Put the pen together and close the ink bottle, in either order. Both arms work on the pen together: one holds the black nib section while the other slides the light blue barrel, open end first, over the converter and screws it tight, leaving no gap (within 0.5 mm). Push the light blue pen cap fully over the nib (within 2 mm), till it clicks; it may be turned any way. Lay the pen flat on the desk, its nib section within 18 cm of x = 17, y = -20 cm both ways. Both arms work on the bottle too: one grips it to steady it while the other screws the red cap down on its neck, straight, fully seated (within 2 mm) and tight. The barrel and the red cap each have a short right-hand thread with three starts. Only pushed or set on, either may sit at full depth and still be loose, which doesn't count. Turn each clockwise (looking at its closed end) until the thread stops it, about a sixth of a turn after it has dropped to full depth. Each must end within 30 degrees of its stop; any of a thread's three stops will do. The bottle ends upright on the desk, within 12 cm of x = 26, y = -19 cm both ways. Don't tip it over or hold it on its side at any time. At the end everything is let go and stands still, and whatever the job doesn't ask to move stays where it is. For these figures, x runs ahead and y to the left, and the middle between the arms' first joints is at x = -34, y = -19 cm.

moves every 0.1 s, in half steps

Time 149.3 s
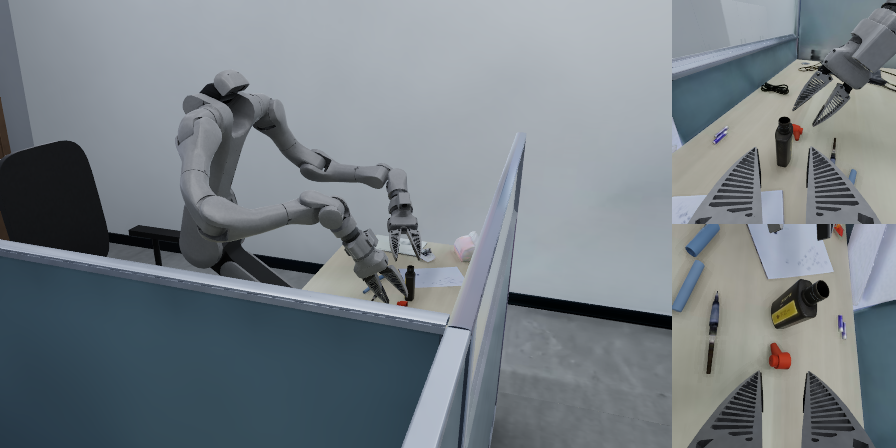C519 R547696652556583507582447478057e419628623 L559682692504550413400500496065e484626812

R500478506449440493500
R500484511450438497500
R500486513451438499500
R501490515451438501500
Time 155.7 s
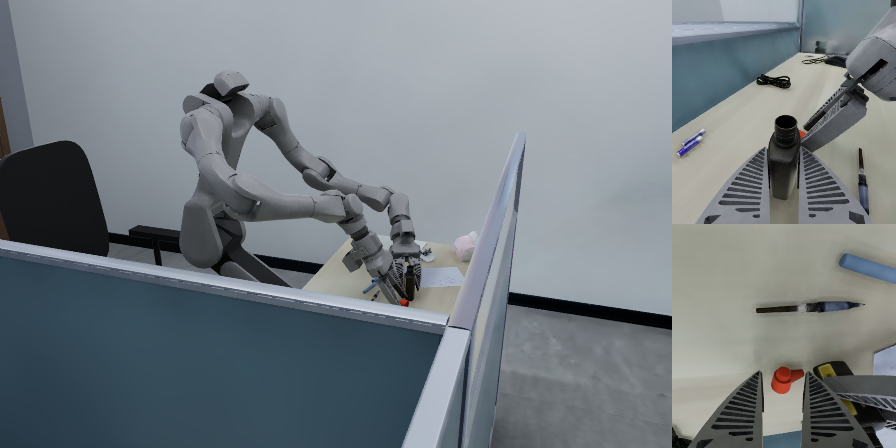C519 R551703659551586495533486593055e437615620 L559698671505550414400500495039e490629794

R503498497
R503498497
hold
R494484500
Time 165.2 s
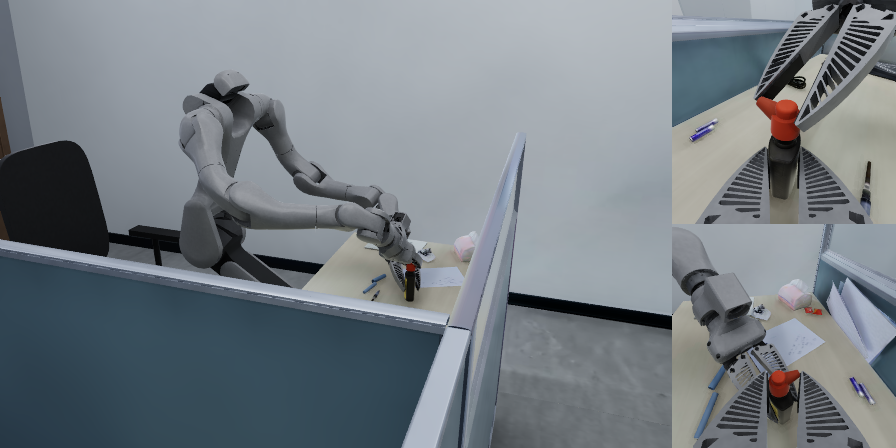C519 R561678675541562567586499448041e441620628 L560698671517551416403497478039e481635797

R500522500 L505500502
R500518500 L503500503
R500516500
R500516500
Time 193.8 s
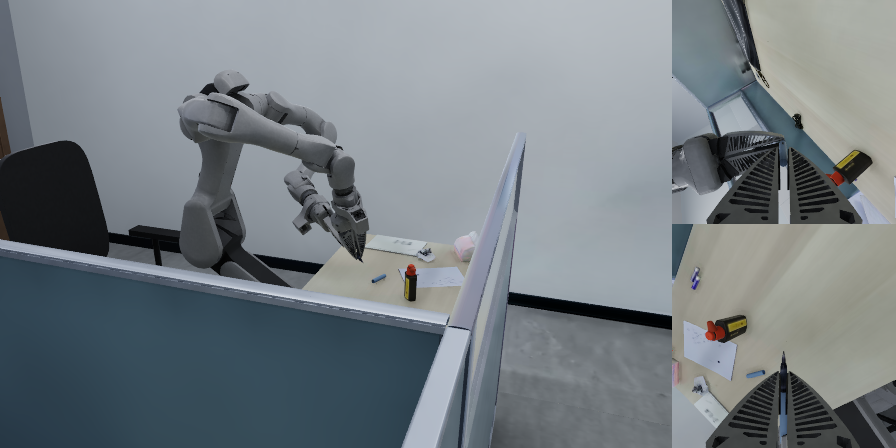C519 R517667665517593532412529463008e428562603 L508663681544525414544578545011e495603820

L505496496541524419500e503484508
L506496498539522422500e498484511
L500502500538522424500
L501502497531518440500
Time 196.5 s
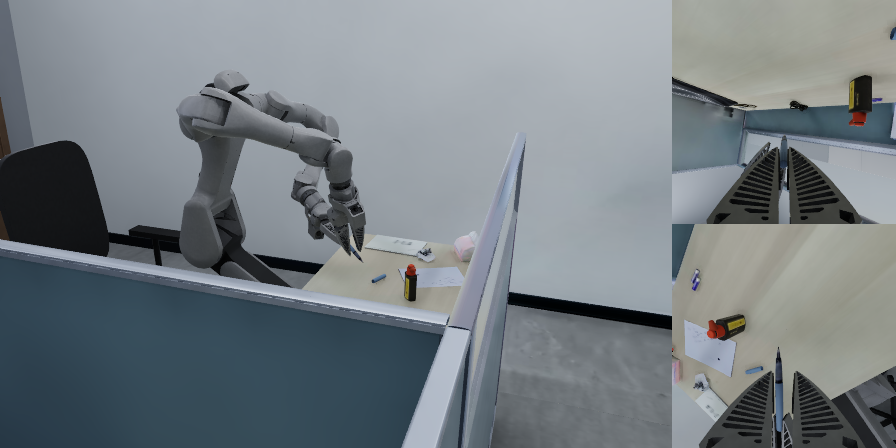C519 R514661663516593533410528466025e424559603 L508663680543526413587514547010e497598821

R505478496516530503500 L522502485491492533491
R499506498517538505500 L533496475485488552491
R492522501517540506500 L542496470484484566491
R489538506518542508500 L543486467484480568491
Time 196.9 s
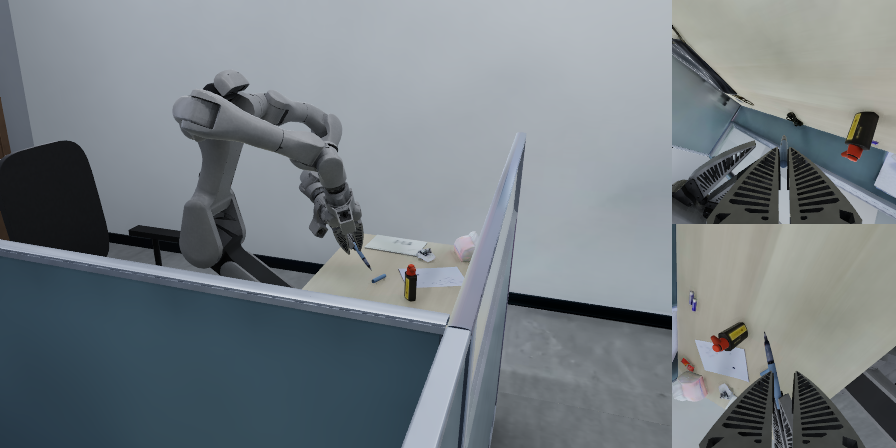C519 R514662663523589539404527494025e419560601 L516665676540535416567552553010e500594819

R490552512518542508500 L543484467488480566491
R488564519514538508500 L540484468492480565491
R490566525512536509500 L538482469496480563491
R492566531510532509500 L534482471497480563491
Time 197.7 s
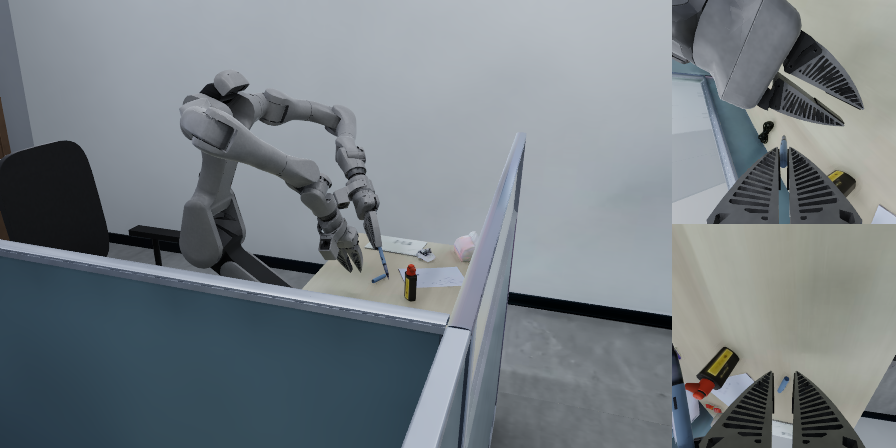C519 R517684675534586538411517542025e425571602 L533661666521564426476577560010e508581811

R512550551503520508500 L526490478507476559491
R517546551501518508500 L528486477509474559491
R519544551501516508500 L528490479511472560491
R524536553499514509500e566538534 L527490480511470558491
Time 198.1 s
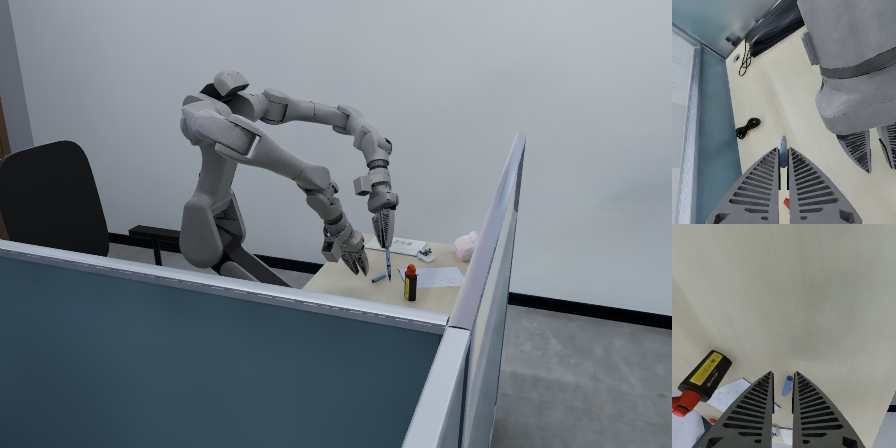C519 R523690685536587535417513554025e438576607 L539659663504574433435553554010e513578800

R524534555499514509500 L523490481512468557491e518506434
R524534553498512511500 L519492482515466558491e516506428
R526528554498510511500 L509504484516464560491
R533522554496510512500 L505502483517462558491
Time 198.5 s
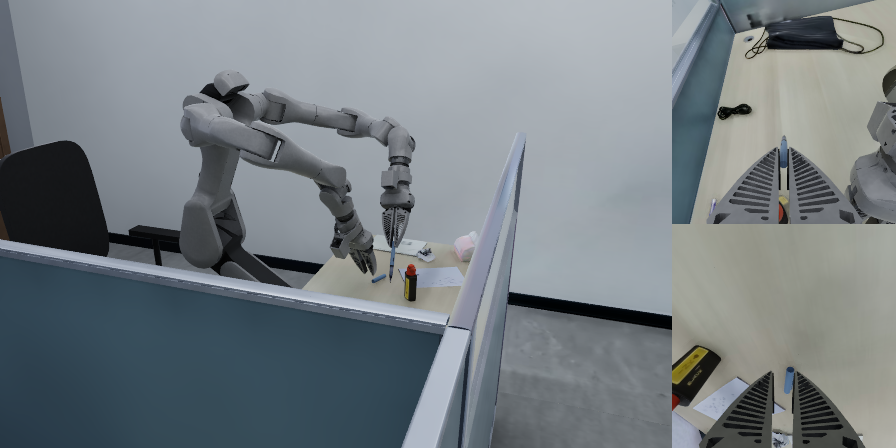C519 R529695696532590531422507562025e451581617 L544658661488579440408514536010e516578786

R533522554496510512500 L506496483517458558491
R530520547496508512500 L503498486518462549491
R523520539495506515500 L500500487516466539491
R512516527496504512500 L496498489512476526491
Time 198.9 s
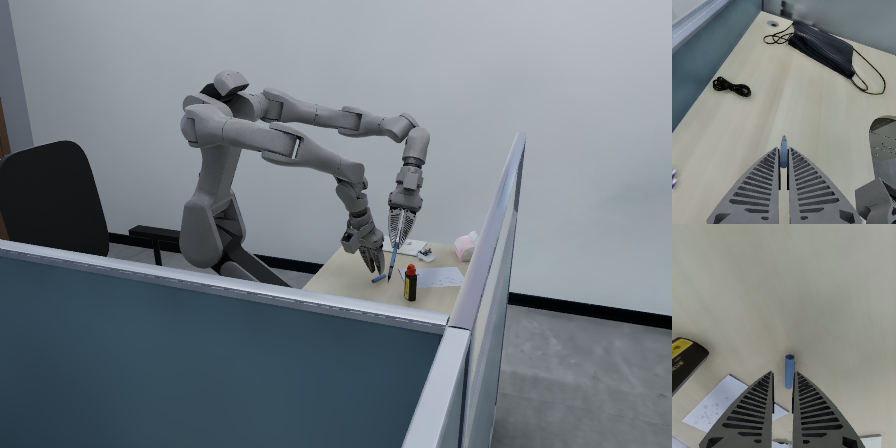C519 R536698703526593526425502566025e462584629 L545658659478581445402480510010e517574772

R504512518497502510500 L493498492509484518491
R496508508500500506500 L492498495503492509491
R498504505 L494498496
L495500498
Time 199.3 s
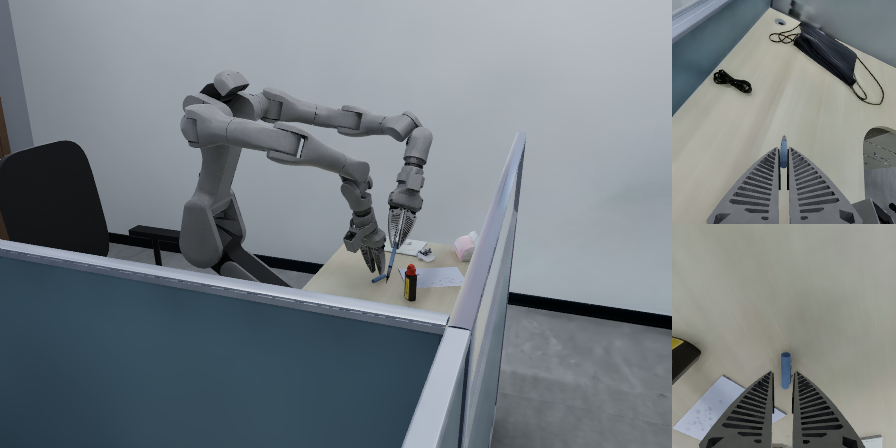C519 R536699705523594525425500567025e465584632 L544657658476581446403475504010e516573768

hold
hold
hold
hold
hold
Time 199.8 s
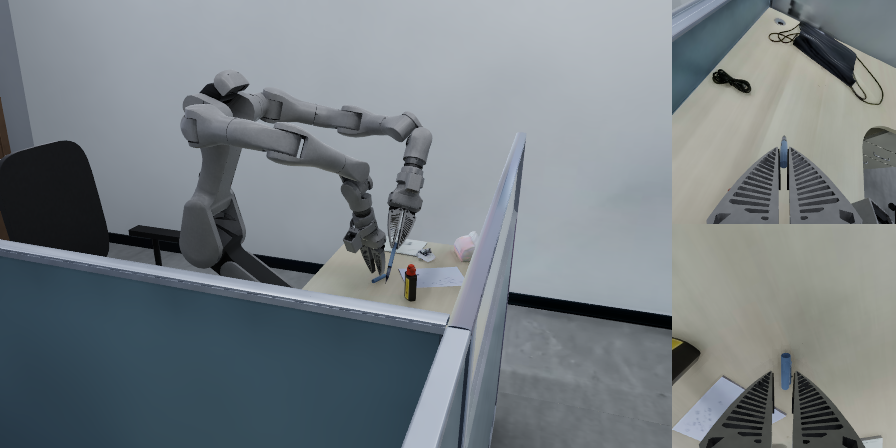C519 R536699705523594526425500567025e465585633 L544658658476581446403474504010e516573768

R499510504
R501518508
R501520508
R499516504
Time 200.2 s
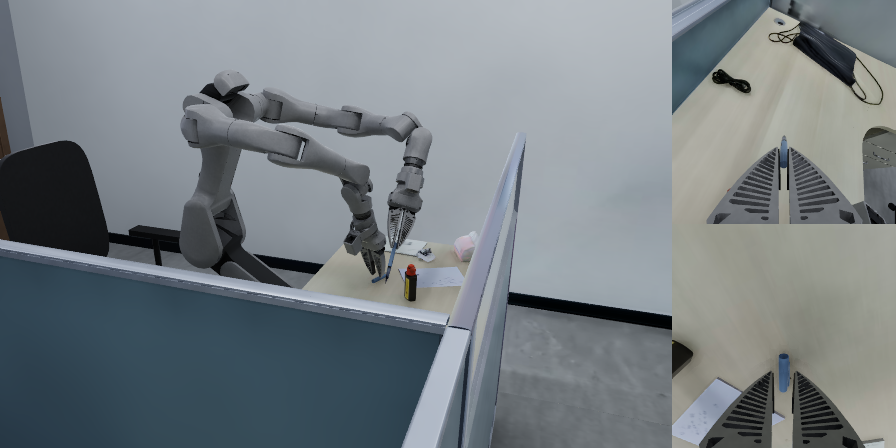C519 R536702707523594526425499567025e465586634 L544658658476581446403474504010e516573768

R501512502
R503512501
R503512501
R500510500
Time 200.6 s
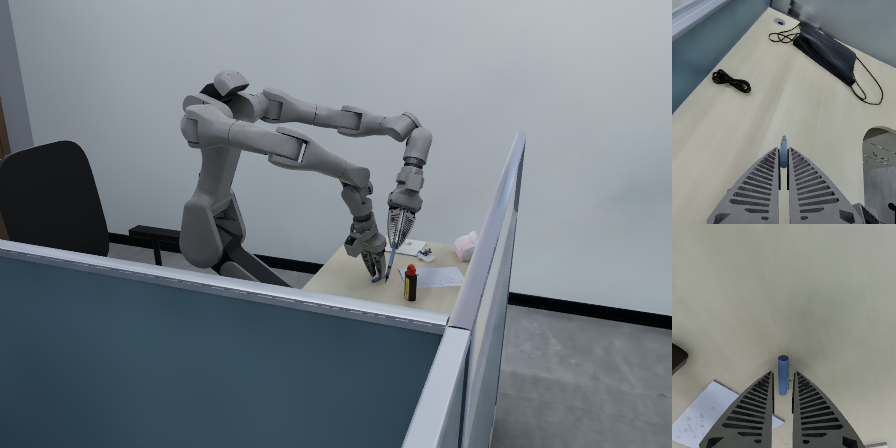C519 R536704707523594526425500567025e466588635 L544658658476581446403474504010e516573768

R500508500
R500508500
R500506500
R498504501
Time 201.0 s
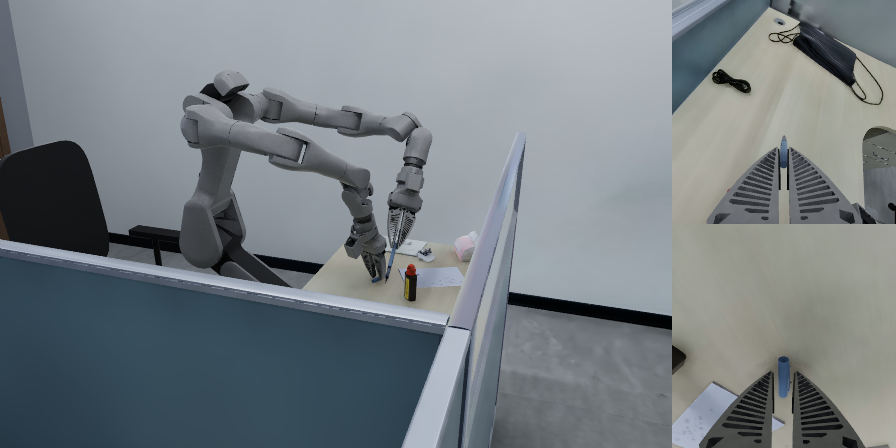C519 R536705707523594526425500567025e466588635 L544658658476581446403474504010e516573768

R498504501
R500504500
R500504500
R499504498498498501474
R499502498498498501474
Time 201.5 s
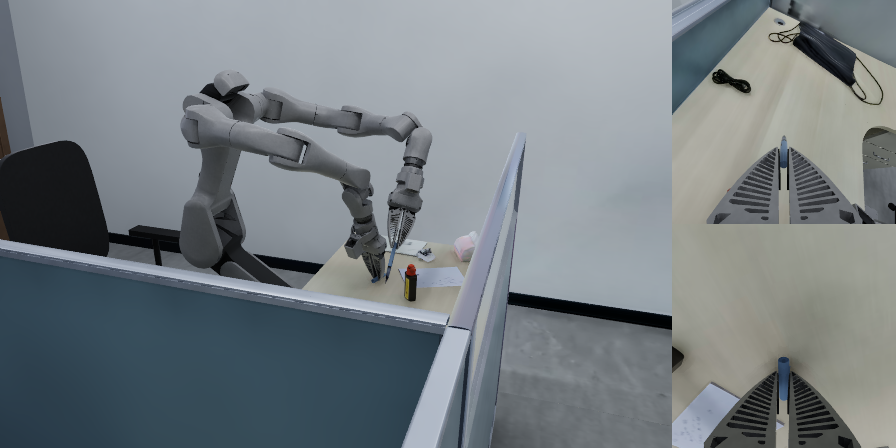C519 R537706708523594526425500566013e466589636 L544658658476581446403474504010e516573768

R499500498500500500488
R499500496500500500488
R499502496500500500488
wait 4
R499486498
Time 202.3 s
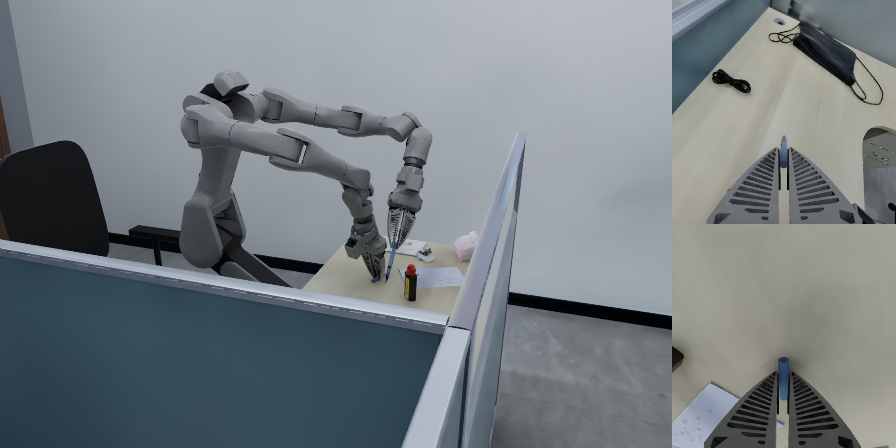C519 R536705708522594526425500566012e466589635 L544657658476581446403474504010e516573768

R499470498
R498466490510530509490
R498466484519562517490
R486476456520574520490
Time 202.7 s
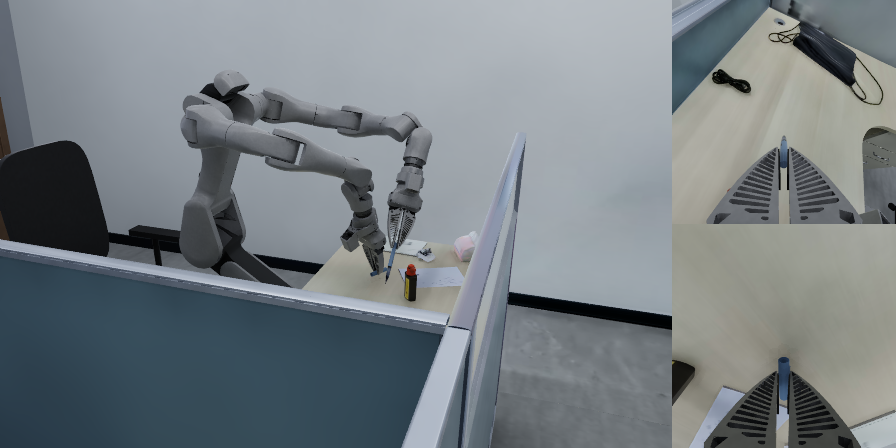C519 R535699705523593528446488583012e462589631 L544657658476581446403474504010e516573768

R477476442521572522490
R475470426523574523490
R475466413523574523490e423516428
R476464398521574522490e413514430
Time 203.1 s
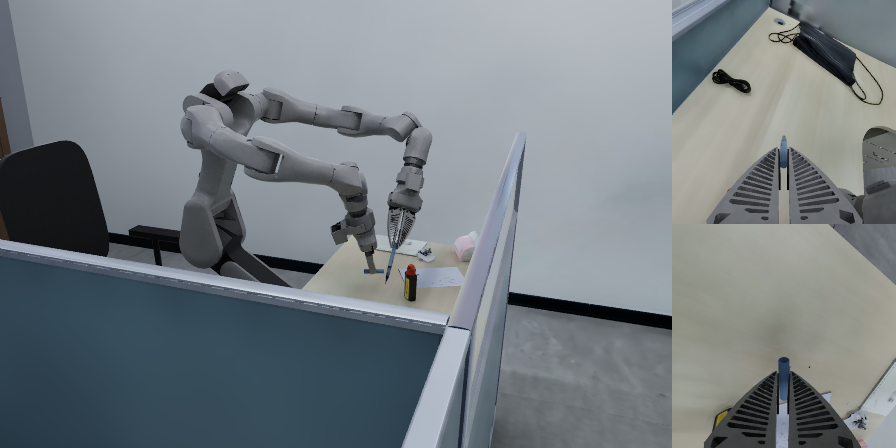C519 R530692691522592531498469595012e449591617 L544657658476581446403474504010e516573768

R469470392520572525490
R474470388520570525490
R482470387522568524490
R490472385520570525490
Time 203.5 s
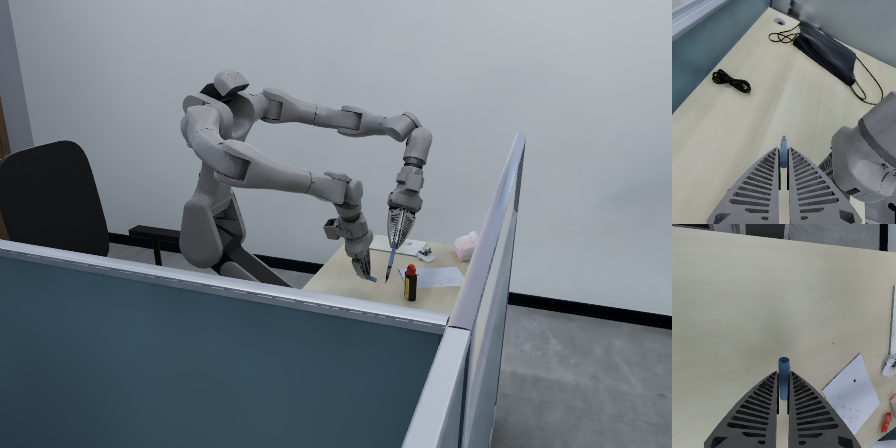C519 R524687671520592535548460578012e434591607 L544657658476581446403474504010e516573768

R495472381520572525490
R505476385520572527490e452508486
R513484389521572528490e470514494
R511508407522572532490
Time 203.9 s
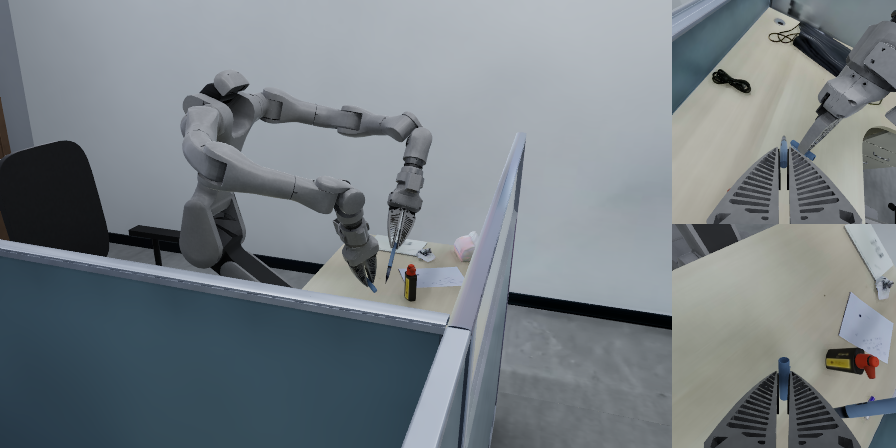C519 R525683649521590538586465536012e426592605 L544657658476581446403474504010e516573768

R524510419521570533490
R539510443523568534490
R546514464523568534490
R539514486520558531490
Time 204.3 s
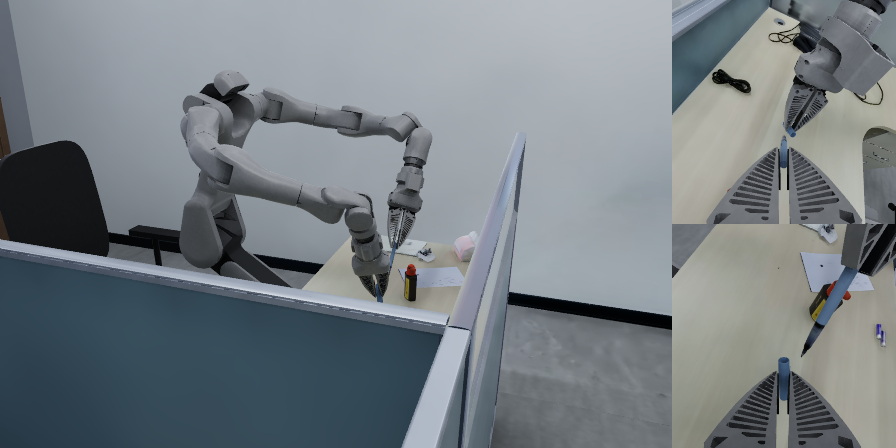C519 R532686638519589542598485486012e432594607 L544657658476581446403474504010e516573768

R532508501518548525490
R520500508515534518490
R508496510511522513490
R503496509507510506490
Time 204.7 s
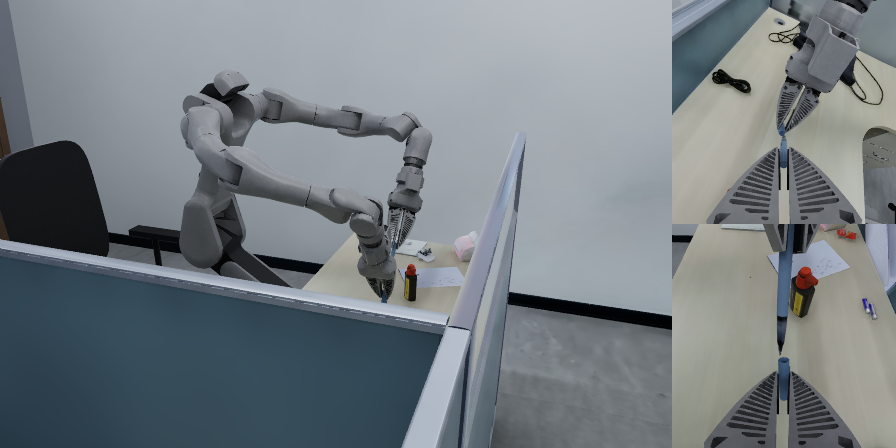C519 R536686638519587545594498465012e437595610 L544657658476581446403474504010e516573768

R501496508
R500496506
R500494506
R500494506
R502494506
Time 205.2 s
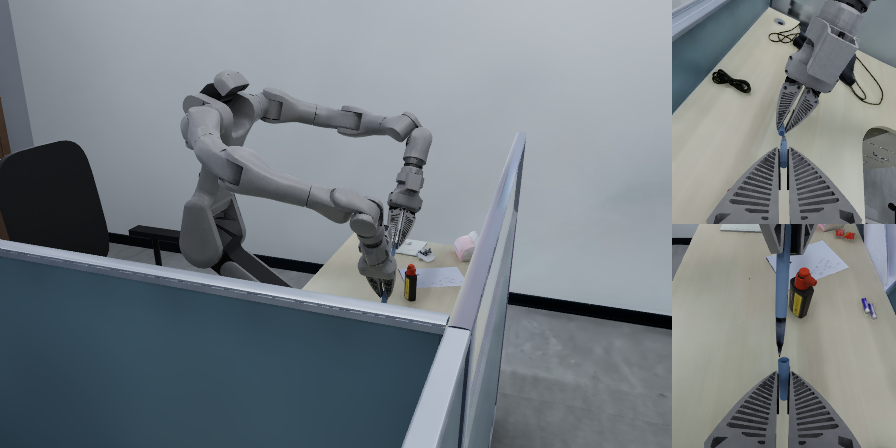C519 R536686638519587546593499464012e437595610 L544657658476581446403474504010e516573768

R499496504
hold
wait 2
R496502501506502500490
R492506503511504500490
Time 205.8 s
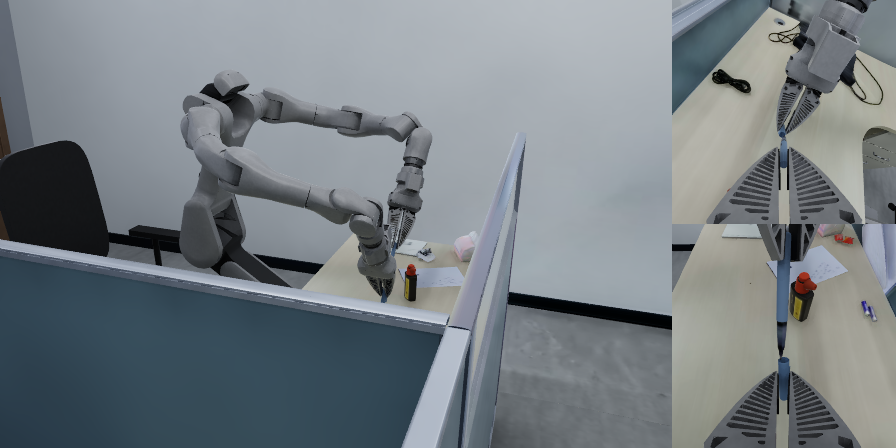C519 R536686639519585548593500463012e437596610 L544657658476581446403474504010e516573768

R490510497513506502490
R490510497515506501490
R493508498508502499490
R496504501
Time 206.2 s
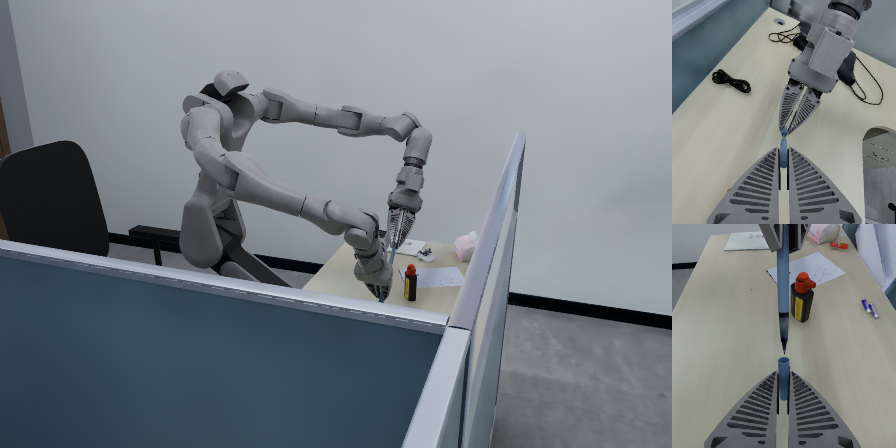C519 R534687639520582554592504460012e436599611 L544657658476581446403474504010e516573768

hold
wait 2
R504496501
R506492504
R508484510
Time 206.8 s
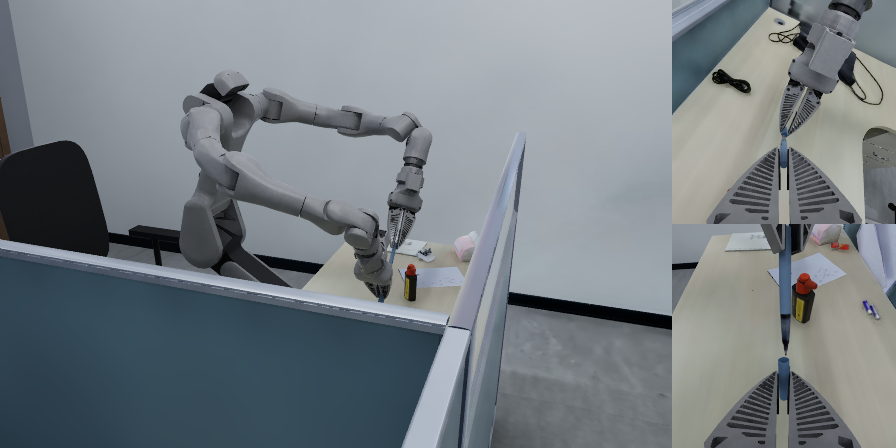C519 R534687640520581554592504461012e435599611 L544657658476581446403474504010e516573768

R509476514
R515464518
R520454525
R524448532
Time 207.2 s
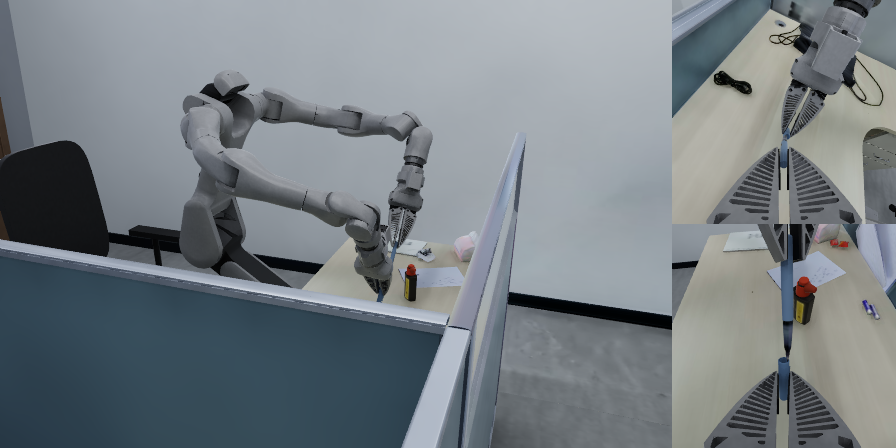C519 R534684640519583552591505459012e435596610 L545656658476580445403474504010e516573768

R527442539504498494490 L498506501
R528442543506496493490 L496508501
R512474515e508476497
R507482508e505478496
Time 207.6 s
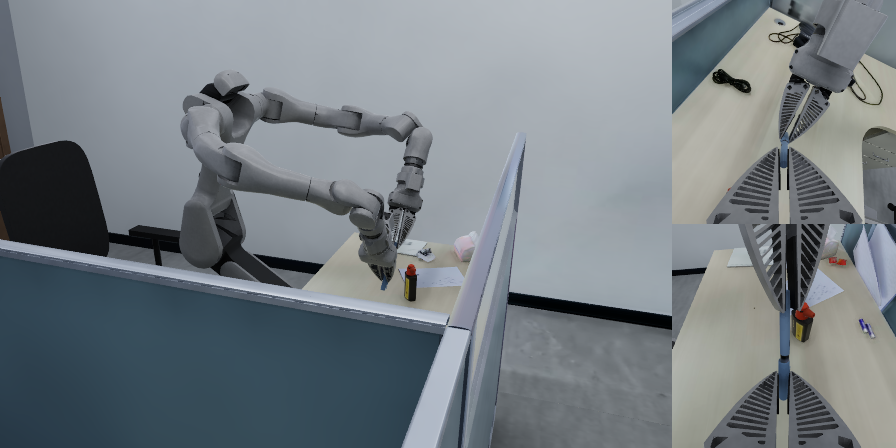C519 R537676647520581555592504460012e437593609 L544657658476580446404474504010e516573768

R511480507
R507488506
R505492502
R504494501
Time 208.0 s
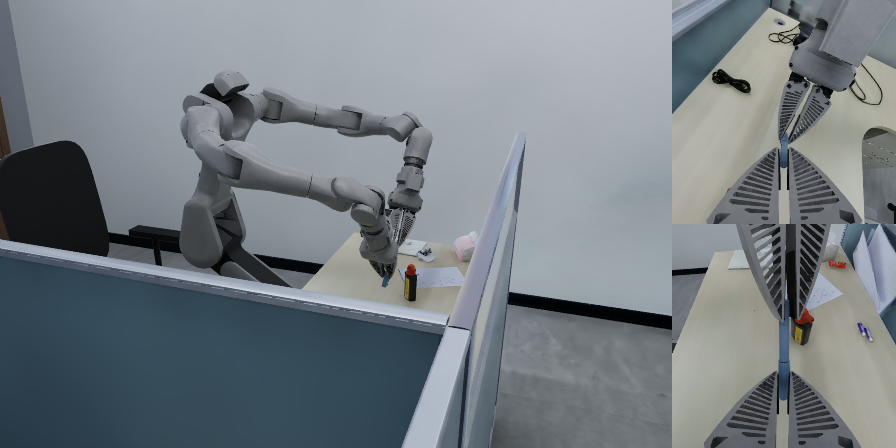C519 R538675647520581554592504460012e437592609 L544657658476580446404474504010e516573768

R504494501
R503496501
R503496501
R503496501
R503496501
R503496501
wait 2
L500502500500500500520
L500502500500500500520
L500502500500500500516
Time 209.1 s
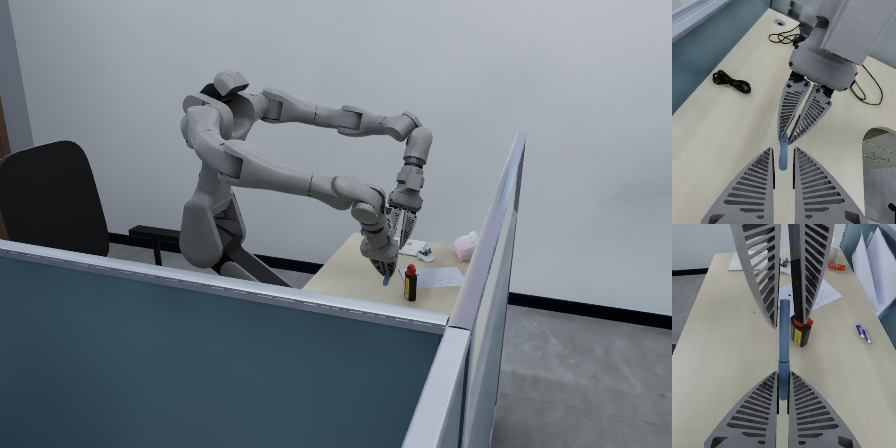C519 R538674648520581555592504461012e437591609 L544657658476580446403474504027e516573768

R499504498
R499504498
R499504496
R499504496
R499504496 L503490508
R499502496 L506480515
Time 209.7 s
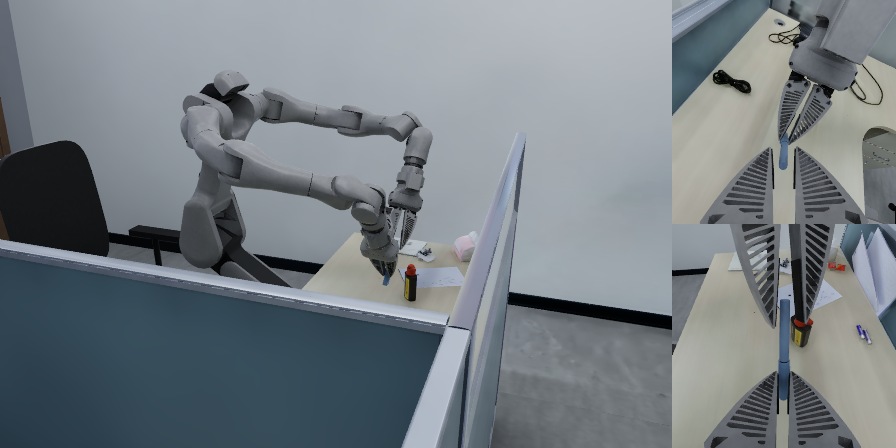C519 R538674648520581555592504461012e438591609 L544657659476580446403474505028e516573769

R491524499489494500490 L511464524
R485548501478488499490 L514454531
R477566506464478500490 L516448537
R476574509455472499490 L516448539e500454523
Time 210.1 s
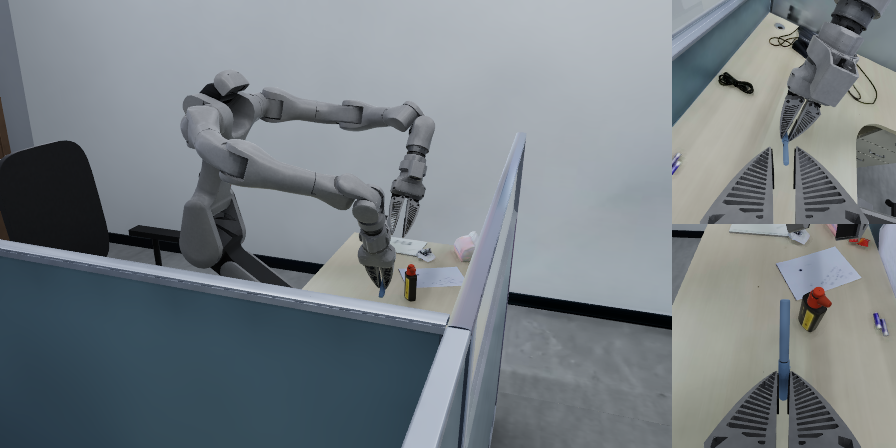C519 R534685648515590540596497471012e439591610 L546649665476581446404474505028e517568773

R480564514452472498490 L516452537e499454522
R481556511451472501490 L522446530
R484542510451472501490 L510462522
R488534509453472500490 L505476513
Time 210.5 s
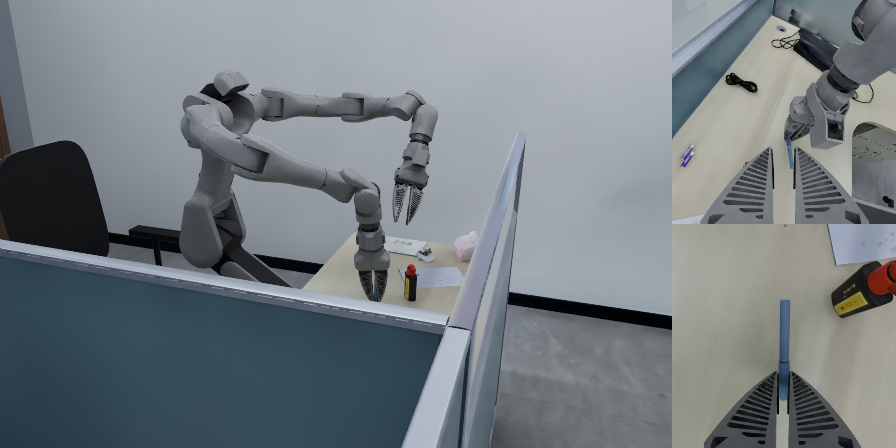C519 R530697648509599509599492493012e446588614 L550642671477581446403475504028e516562777

R492520507452472503490 L500488506
R493512505452472503490 L498492501e497480497
R496504508459476504490 L498494501e497478497
R498500505463480505490 L506486498
